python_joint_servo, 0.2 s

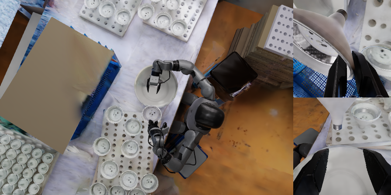R joints -72 -46 39 28 42 20 86, 315 -40 243, -17 88 -44, 98 18 -2, 49. L joints -54 94 -27 -14 -4 -42 -62, 268 141 251, 43 -46 -78, -16 81 -57, 9. Camera 297 104 1504, 3 -8 -100, -94 -34 0
right.servo_j([-1.249, -0.807, 0.682, 0.488, 0.727, 0.356, 1.497])
right.gripper.move(0.049)
left.servo_j([-0.949, 1.634, -0.480, -0.242, -0.070, -0.741, -1.078])
left.gripper.move(0.009)

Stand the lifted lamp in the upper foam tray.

right.servo_j([-1.230, -0.847, 0.670, 0.528, 0.726, 0.304, 1.559])
right.gripper.move(0.050)
left.servo_j([-0.984, 1.658, -0.498, -0.233, -0.101, -0.822, -1.193])
left.gripper.move(0.000)
